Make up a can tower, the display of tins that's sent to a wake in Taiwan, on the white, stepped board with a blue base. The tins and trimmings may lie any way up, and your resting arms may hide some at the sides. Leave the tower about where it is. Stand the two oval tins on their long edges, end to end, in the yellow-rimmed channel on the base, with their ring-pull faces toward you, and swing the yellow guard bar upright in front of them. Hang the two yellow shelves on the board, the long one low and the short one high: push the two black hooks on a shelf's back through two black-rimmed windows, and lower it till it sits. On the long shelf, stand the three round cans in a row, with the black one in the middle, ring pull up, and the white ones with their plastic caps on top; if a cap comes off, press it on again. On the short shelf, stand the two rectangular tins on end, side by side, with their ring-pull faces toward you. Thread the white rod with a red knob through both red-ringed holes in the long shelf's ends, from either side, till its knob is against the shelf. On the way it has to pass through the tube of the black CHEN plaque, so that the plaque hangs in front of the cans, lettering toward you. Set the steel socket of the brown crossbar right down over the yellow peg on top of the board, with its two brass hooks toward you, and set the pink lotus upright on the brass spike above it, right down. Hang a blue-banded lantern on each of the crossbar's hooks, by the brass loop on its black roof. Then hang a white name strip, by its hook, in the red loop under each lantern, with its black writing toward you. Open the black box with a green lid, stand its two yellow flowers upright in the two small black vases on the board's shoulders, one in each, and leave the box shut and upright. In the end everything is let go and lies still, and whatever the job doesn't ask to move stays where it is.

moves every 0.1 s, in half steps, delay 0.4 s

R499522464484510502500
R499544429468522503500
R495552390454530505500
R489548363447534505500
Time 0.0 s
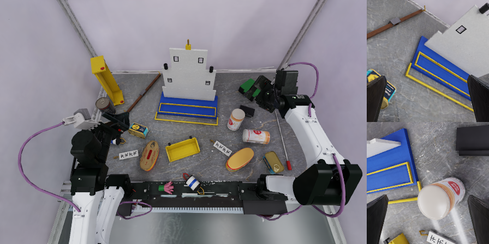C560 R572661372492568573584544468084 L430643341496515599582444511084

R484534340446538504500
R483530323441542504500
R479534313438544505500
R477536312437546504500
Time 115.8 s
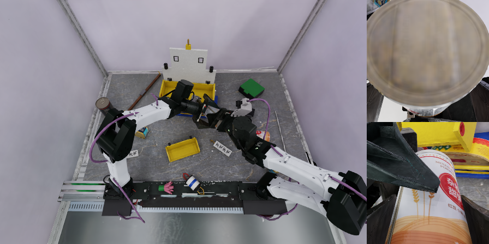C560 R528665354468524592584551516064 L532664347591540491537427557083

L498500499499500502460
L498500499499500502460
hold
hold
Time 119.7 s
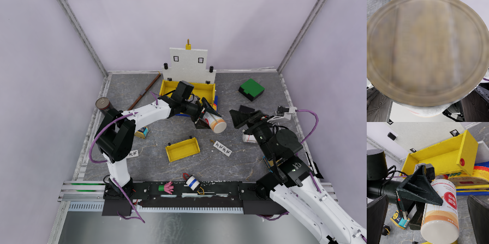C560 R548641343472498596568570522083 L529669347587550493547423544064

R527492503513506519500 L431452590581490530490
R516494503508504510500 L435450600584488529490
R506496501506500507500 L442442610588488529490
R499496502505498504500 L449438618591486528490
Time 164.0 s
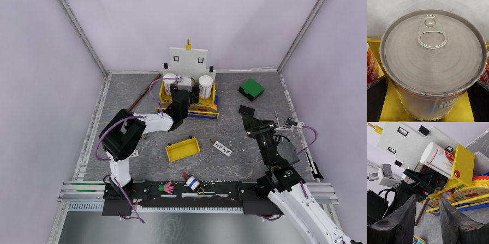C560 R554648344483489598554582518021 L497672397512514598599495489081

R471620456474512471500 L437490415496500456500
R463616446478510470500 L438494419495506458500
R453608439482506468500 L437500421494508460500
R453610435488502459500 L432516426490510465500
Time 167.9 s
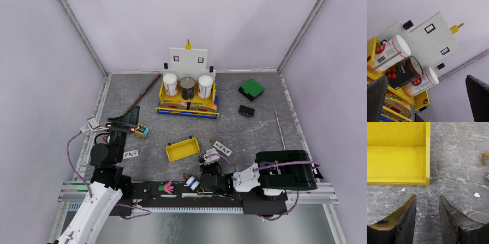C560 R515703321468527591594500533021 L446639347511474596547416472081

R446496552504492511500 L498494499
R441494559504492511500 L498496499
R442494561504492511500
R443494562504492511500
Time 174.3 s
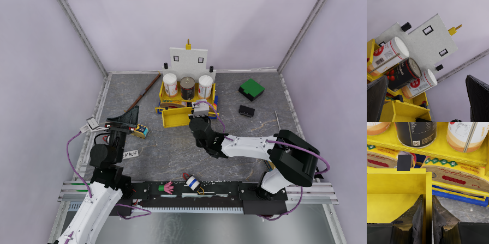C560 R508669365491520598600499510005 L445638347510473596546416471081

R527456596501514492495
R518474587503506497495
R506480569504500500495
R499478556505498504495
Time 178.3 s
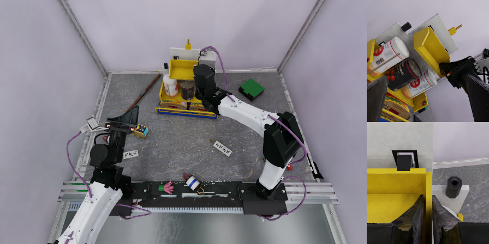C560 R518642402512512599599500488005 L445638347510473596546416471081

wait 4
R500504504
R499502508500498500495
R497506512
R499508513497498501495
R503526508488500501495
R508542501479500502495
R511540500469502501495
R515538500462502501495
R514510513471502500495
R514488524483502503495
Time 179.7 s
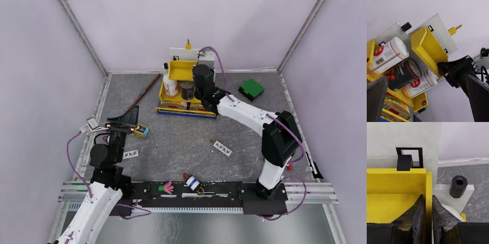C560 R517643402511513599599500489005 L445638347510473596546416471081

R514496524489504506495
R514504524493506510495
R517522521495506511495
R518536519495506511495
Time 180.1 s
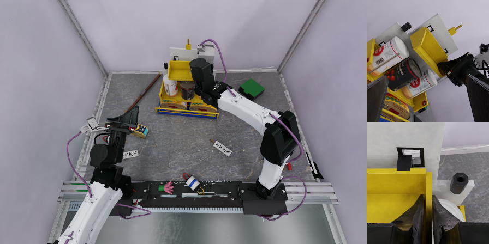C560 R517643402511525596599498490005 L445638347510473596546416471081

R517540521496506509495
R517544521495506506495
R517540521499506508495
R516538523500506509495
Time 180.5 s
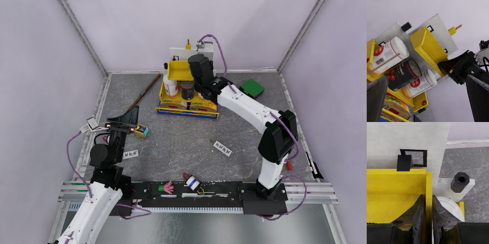C560 R516643402510530595600497490005 L445638347510473596546416471081

R516538523503506508495
R516538523504506506495
R519530522508504501495
R520522520511504496495
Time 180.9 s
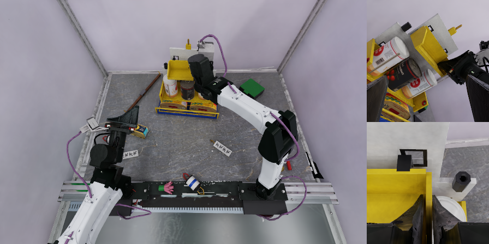C560 R516643402510530595599500490005 L445638347510473596546416471081

R520522518509504495495
R521520516504504495495
R520520513
R520520513
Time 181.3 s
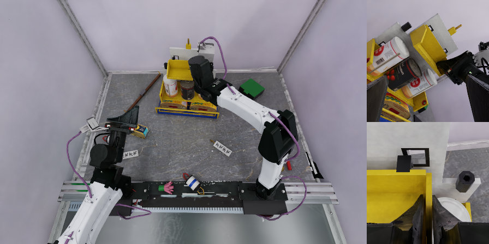C560 R516644403509527596599502490005 L445638347510473596546416471081

R520522513
R520522513
R520520513
R521520512
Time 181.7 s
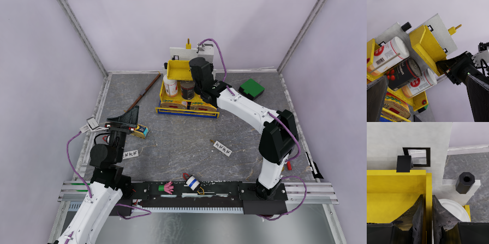C560 R516644403509524597600500491005 L445638347510473596546416471081

R519520511
R519520511
R521520512
R521520512
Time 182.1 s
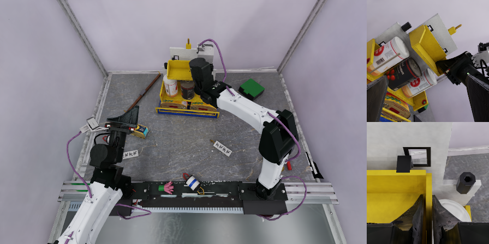C560 R516644403509523597600501491005 L445638347510473596546416471081

R521520512
R517518501496504498495
R514516489495504496495
R507506485496502498495
R499496482500500500495
R501494483
R502490481
R512482483509504500495
R520472485518504499495
R523478482516504498495
R526484477512504497495
R521472479511504500495
R516464479510504502495
R514458482509504504495
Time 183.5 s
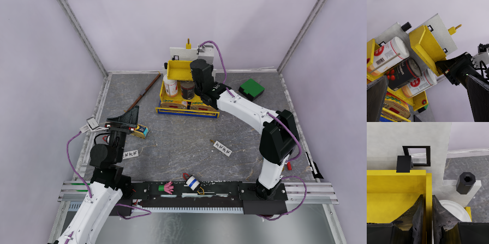C560 R516645403509521597600500491005 L445638347510473596546416471081

R513460482507504503495
R513466482505504502495
R513468482505504502495
R514472484505504502495
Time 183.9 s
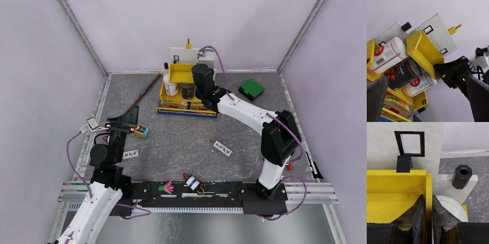C560 R517647403509519598600498491005 L445638347510473596546416471081

R508484488
R500498496
R494512499
R491518500
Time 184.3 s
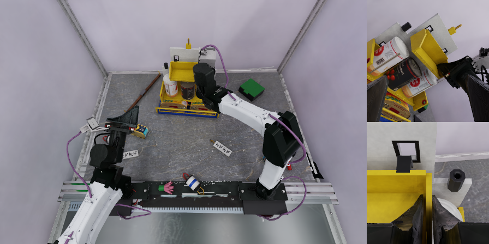C560 R519643402510516598599500490005 L445638347510473596546416471081

R491516500
R493514501
R495512502
R497512503
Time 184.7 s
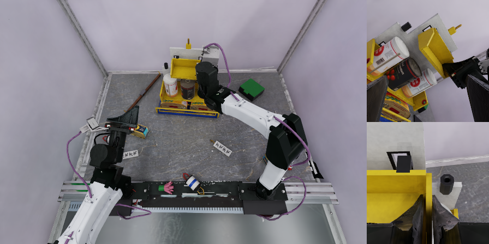C560 R520640401512514598599501488005 L445638347510473596546416471081

R497512503
R497512503
R497510503
R497510503
R497508503
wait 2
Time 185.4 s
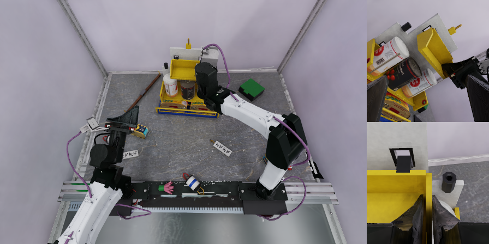C560 R520641400511515598599501489005 L445638347510473596546416471081

hold
hold
R498498510
R494500517
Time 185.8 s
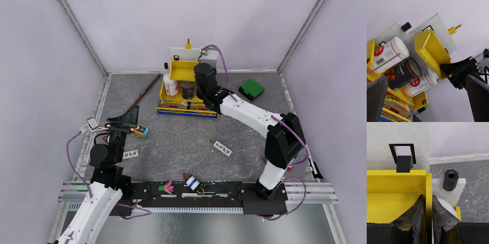C560 R519642401511515598599500489005 L445638347510473596546416471081

R494500517
R495494515
R500478511
R502468510504498506495
R501470507505498504495
R501480503
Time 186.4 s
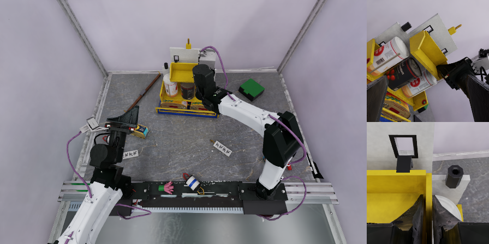C560 R518646401511517598599498489005 L445638347510473596546416471081

R506494501
R508498501
R509498500
R507498499
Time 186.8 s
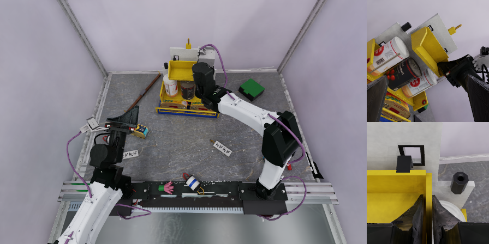C560 R517643402509516598600500490005 L445638347510473596546416471081

R503498497
R502498496
R499496497
R499496497
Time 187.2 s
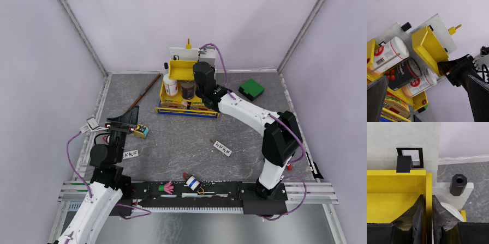C560 R518643403510516598600500490005 L445638347510473596546416471081

R501496498
R499496497
R499496497
R501496498
R501496498
R503496499
R507494499499502502495
R506496501
R504496500
R504494500
R504494502
R504492502
R504492502
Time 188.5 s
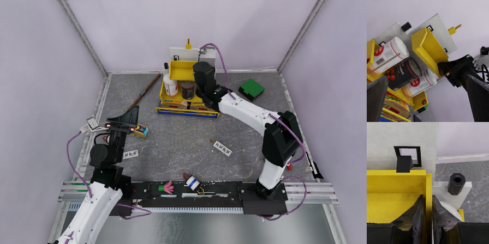C560 R518643403510517598600499490005 L445638347510473596546416471081

R504492502
R504492502
R502492501
R502496501
hold
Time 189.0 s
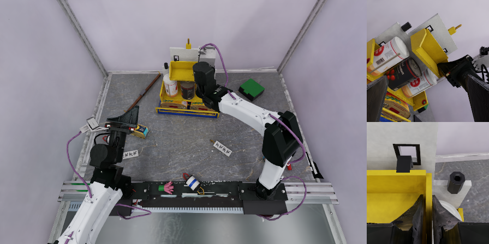C560 R518644402510517598600499490005 L445638347510473596546416471081

hold
hold
hold
R500508504
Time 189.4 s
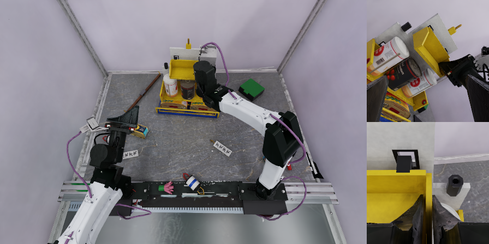C560 R518642403510517598599500490005 L445638347510473596546416471081

R500512509498500499495
R501510512
R502508514500500500495
R497508512
R496510509
R496510509
R496510509
R496510509
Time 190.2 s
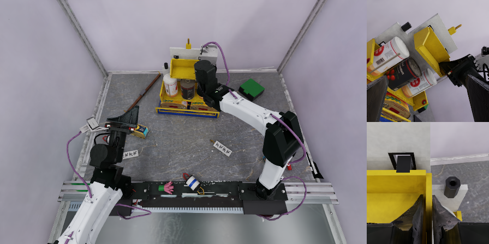C560 R519642403511517598599501489005 L445638347510473596546416471081

R496510509
R496510509
R496508509
R496508509
R496508509
R496508509
R496508509
R496508509
R496508509
R496508509
R488506508503498499495
R481504509
R479506508
R479506508
R494510504
R502514505499500497495
R500514504
R500514504
R500514504
R500514504
R500512504
R500514504
R500514504
R500514504
R500514504
R500514504
R500514504
R500514504
R501512503
R503528499494500499495
R506544496487500499495
R504540500483500499495
R502536505480500500495
R504522506486500498495
R506510507493500497495
R506510507
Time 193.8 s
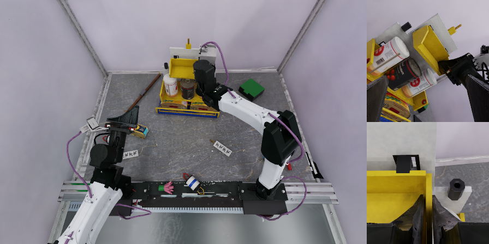C560 R518642404510516598599501489005 L445638347510473596546416471081

R506510507
R506510507
R506510507
R506510507
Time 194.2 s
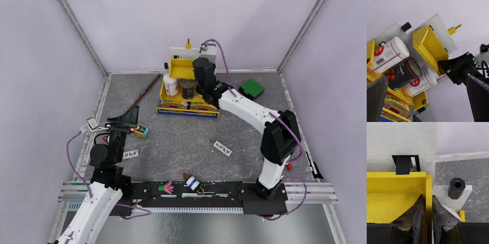C560 R518642404510520597599501489005 L445638347510473596546416471081

R506510507
R506510507
R506508507
R506510507
R506510507
R506510507
R506510507
R506510507
R509508500502504496495
R510506492507506494495
R510518493505504494495
R507528494503504493495
R508530493499502493495
R508530493494502493495
R506522496494502495495
R504512500492500499495
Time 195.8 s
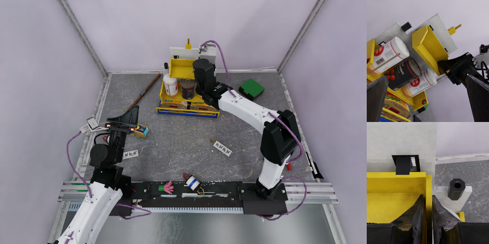C560 R518643405511517598599501489005 L445638347510473596546416471081

R504512500492500499495
R503514499492500499495
R503514499492500499495
R502512501494500499495
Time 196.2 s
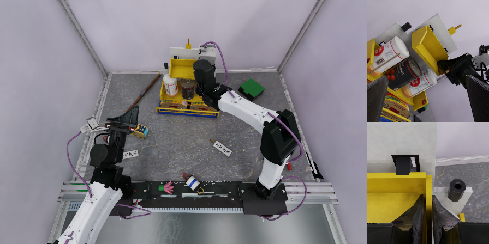C560 R518643405511516598599501489005 L445638347510473596546416471081

R504512502495500498495
R504512502
R504514502
R504514502
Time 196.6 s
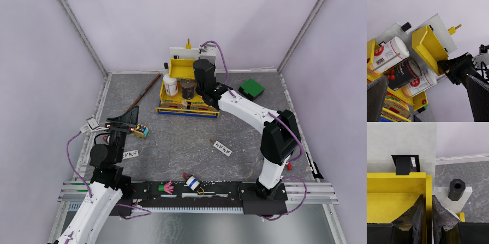C560 R518643405510518598599500489005 L445638347510473596546416471081

R504512502
R504512502
R504512500
R504512500
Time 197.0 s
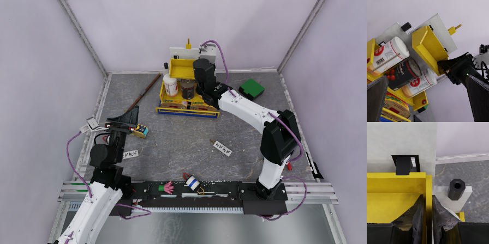C560 R518643405510518598599500489005 L445638347510473596546416471081

R504512502
R504512502
R504512502
R502510495503500499495
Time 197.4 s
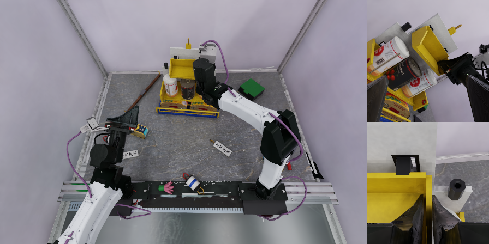C560 R518643405510518598599501489005 L445638347510473596546416471081

R504508491508500501495
R505518489503500499495
R506524487499500497495
R502512481
R502510477501500498495
R503510484498500495495
R506512492494500493495
R503506493494500493495
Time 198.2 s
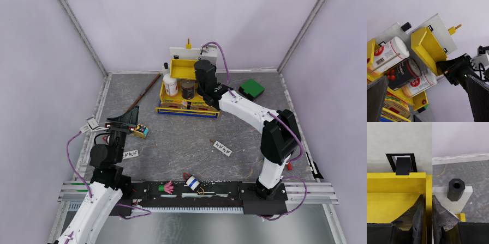C560 R519644405510518598599502490005 L445638347510473596546416471081

R501502494496500494495
R499502493496500494495
R501502494
R501502494
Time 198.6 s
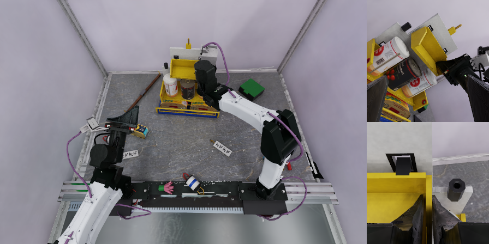C560 R519644405510517598599502490005 L445638347510473596546416471081

R499502493
R499502493
R501502494
R501502494
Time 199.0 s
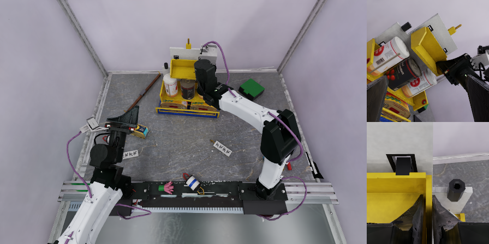C560 R519644406510518598599502490005 L445638347510473596546416471081

R501502494
R501502494
R501502494
R501502494
R501502494
R501502494
R500516489483500499495
R498528486469500501495
R499524487462500502495
R500524491459500503495
